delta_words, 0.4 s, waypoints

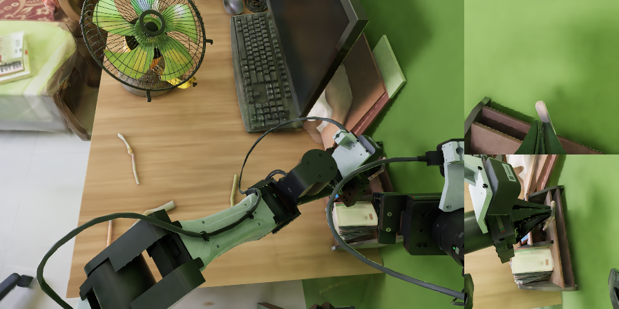R 270 377 113, 10 77 63, 99 -13 0, 98. L 296 499 216, 95 9 31, 32 -28 -90, 3. Camera 675, 3 90 43, 100 -3 0

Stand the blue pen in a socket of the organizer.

R right 0 L right 2 down 19 near 2 tipnear 2 tipleft 2 close 3
